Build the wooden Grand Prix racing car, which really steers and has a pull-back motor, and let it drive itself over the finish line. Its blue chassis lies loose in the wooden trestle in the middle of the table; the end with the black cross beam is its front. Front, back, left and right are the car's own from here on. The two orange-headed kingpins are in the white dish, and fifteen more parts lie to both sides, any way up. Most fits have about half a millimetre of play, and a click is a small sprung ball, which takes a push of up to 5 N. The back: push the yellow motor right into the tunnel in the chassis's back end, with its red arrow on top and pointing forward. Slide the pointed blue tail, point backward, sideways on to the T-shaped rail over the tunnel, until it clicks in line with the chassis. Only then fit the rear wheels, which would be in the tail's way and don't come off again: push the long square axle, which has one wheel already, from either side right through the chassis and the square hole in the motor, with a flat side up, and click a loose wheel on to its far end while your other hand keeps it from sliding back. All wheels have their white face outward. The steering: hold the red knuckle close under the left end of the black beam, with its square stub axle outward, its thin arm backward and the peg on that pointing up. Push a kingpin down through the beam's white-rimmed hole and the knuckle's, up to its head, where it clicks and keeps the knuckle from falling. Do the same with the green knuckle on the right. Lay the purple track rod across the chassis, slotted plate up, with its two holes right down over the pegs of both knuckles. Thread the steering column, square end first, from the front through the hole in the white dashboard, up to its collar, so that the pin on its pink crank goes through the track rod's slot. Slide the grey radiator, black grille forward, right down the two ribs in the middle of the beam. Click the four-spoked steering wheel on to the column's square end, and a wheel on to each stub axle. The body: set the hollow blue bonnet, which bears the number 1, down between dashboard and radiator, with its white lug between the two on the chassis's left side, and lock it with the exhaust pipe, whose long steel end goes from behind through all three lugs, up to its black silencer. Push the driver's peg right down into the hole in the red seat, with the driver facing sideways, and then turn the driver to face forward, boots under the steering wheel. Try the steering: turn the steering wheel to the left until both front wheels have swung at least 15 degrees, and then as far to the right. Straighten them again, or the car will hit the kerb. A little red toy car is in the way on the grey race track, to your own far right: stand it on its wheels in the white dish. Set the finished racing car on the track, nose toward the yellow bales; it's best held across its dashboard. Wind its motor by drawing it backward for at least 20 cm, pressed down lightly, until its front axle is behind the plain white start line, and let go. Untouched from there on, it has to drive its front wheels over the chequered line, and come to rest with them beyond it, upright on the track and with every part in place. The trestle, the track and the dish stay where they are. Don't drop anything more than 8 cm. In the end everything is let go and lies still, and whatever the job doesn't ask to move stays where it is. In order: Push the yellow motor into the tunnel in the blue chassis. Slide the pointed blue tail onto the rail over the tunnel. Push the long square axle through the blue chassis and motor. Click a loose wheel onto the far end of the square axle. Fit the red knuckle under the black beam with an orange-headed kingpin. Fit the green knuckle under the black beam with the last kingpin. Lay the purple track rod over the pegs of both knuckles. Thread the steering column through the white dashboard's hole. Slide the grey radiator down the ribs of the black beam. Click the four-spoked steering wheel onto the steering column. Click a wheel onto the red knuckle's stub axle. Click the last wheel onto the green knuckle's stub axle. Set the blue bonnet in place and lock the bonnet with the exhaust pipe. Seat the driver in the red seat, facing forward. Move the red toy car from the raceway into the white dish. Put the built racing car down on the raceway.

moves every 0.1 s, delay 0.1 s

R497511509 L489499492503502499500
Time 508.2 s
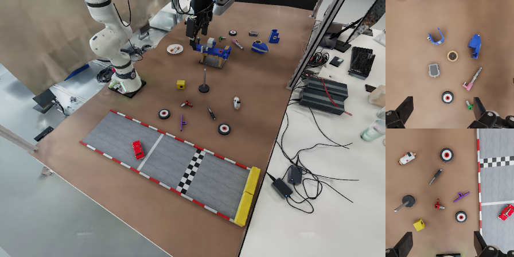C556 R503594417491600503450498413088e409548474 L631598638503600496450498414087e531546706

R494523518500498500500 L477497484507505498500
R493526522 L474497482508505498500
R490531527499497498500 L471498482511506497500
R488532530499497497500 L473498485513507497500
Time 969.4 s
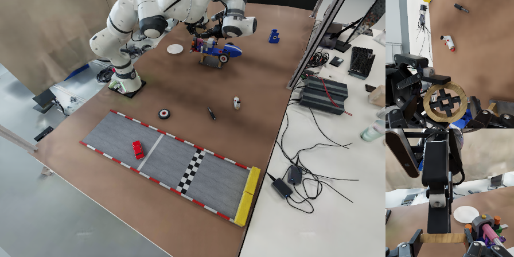C556 R509646533428540556564506577064e453584463 L513645530561558446453581534080e511560668

hold
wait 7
R511505506499499496490 L490492508
R523510513499499492490 L481484516
R526512515499499491490 L478481520
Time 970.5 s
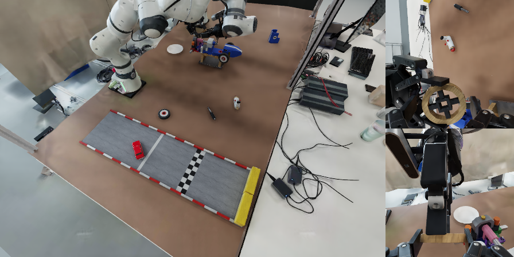C556 R510645534428541556563506577064e453584465 L512644530561558446453581534080e511560669

R534518520498498487490 L476476527503500499508
R540523522497498484490 L478475533506501497508
R542524522497497483490 L481476535508501496506
R544526523497496481490 L489483535512503494500
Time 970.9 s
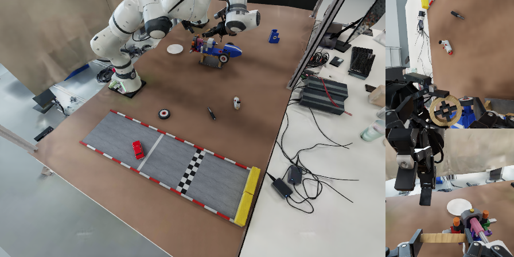C556 R518649539432550553562501579064e457588470 L503638535558560445454580538087e509557674

R546528523498495480490 L496491534515505493500
R542525520498495482490 L501498529514505493500
R542528520498494481490 L506504528516506492500
R543530520498493479490 L509508528518507492500
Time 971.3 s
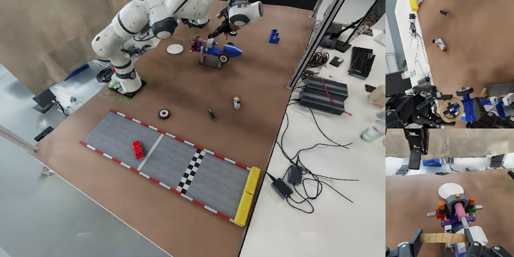C556 R528655546438562547557495582064e461593477 L501636542558564449462577552087e509554679

R537527516499494482490 L509508525515506493500
R535530517499493481490 L512510524516507494500
R535534517498492480490 L513511525518509493500
R529529512499494483490 L511509521515507495500
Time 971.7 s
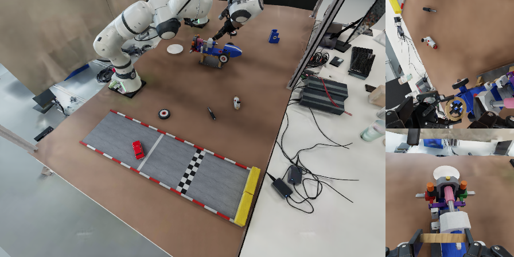C556 R536663551446573542550488586064e463596484 L503640547558568455472569567087e509553681

R523535512498493483490 L512511521516509495500
R519540511498492483490 L512514521517510495500
R514534507499493486490 L509511517514508496500
R505534505499494490490 L510514517515510497500
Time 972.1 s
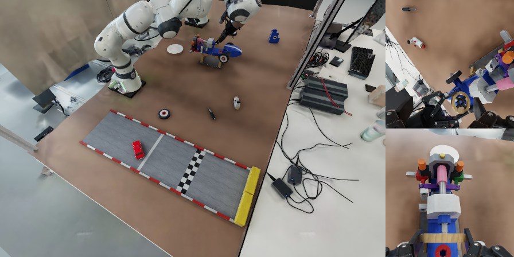C556 R541672556454581537543483589064e463597487 L507643552558572460482559579087e510552682

R500532502500496493490 L511516517517512497500
R500525499500498495490 L514520518519515497500
R500517498500498496490 L516522518520516497500
R501510497500498496490 L517524518521517497500
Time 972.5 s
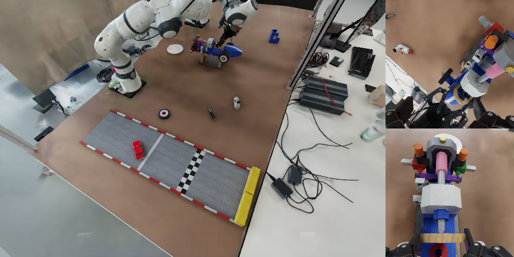C556 R541678557456582535540483590064e463597487 L511649555555576466495544590087e511552682

R502506497501498496490 L517525517521518497500
R503505497501499496490 L516526516520518498500
R502505497501499496490 L516527514520519498500
R500503497 L516529512520519499500
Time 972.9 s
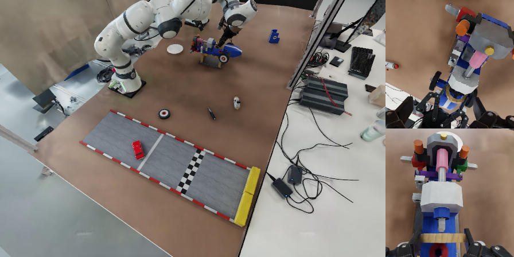C556 R542680557457583536540482590064e463597487 L517656560552581472513525596087e514552682

R499500498 L516531510520520500500
R498497500 L514532506518518501500
R498496501 L512531503515516501500
R499497501 L509528501512513501500
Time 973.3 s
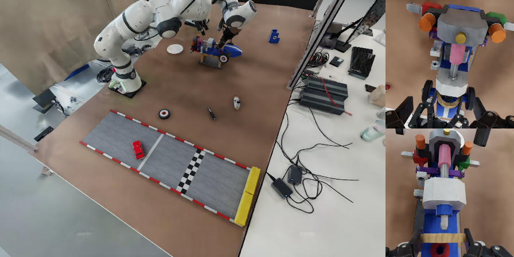C556 R541680556458584536539481590064e463596486 L523663562548585478531508595087e516553681

L505522500509510501500
L503518499506506501500
R501502500 L502515498504503501500
R501502500 L501514497502502501500
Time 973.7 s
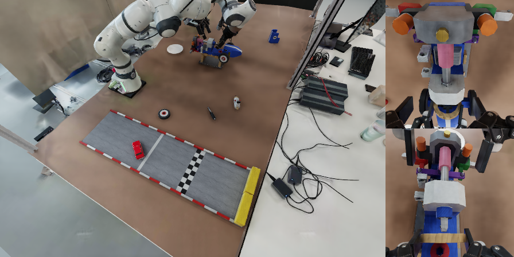C556 R541680556458584535538481590064e462595485 L525668563546586480538501592087e518554678

R501501501 L502513496
R501501501 L503513496
R501501502 L505513496502501500500
R501501502 L506512495
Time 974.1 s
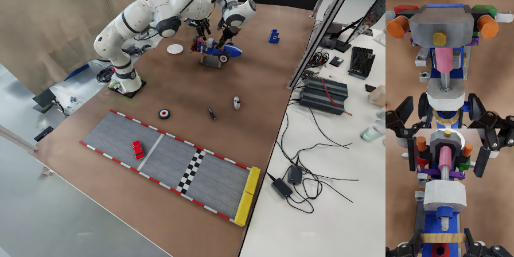C556 R541680556458584535538481590064e462595485 L525671563545587480539501592087e519555677

R501501502 L505509495
R501501502 L503507494
R501501502 L502505494
R501501501 L501503493
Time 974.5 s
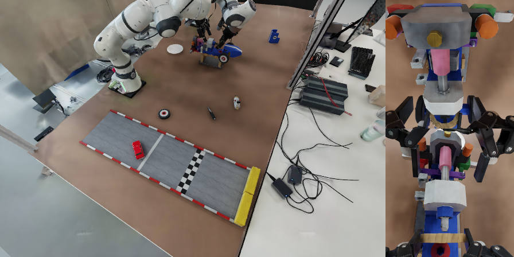C556 R541680556458584535538481590064e462595485 L526673563545587481539500592087e519555676

R501501501 L502503493
L502503493
L502503493
L501502495
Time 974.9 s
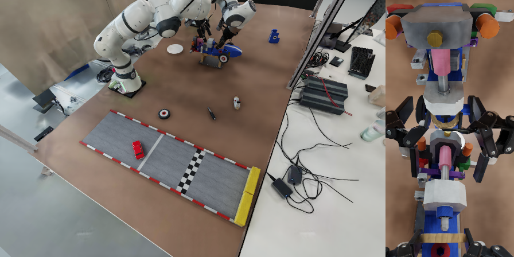C556 R541680556458584536538481590064e462595485 L526673562545587481539500592087e519556676

L501501496
hold
hold
hold
